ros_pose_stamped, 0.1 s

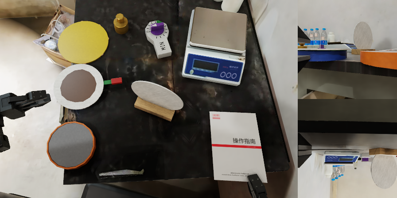R 247 -324 36, 89 43 -14, 12 6 99, 2. L 336 334 25, 55 -83 0, 0 0 -100, 22. Camera 155 -53 719, 35 9 -93, 25 -97 0
right_pose: {position: {x: 0.2470, y: -0.3236, z: 0.0357}, orientation: {x: 0.402, y: 0.638, z: 0.556, w: 0.350}}
right_gripper: {position: 0.0024}
left_pose: {position: {x: 0.3358, y: 0.3343, z: 0.0253}, orientation: {x: -0.204, y: 0.679, z: -0.676, w: 0.203}}
left_gripper: {position: 0.0218}

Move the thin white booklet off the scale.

right_pose: {position: {x: 0.2482, y: -0.3230, z: 0.0298}, orientation: {x: 0.404, y: 0.638, z: 0.555, w: 0.350}}
right_gripper: {position: 0.0000}
left_pose: {position: {x: 0.3359, y: 0.3343, z: 0.0254}, orientation: {x: -0.204, y: 0.678, z: -0.676, w: 0.203}}
left_gripper: {position: 0.0220}
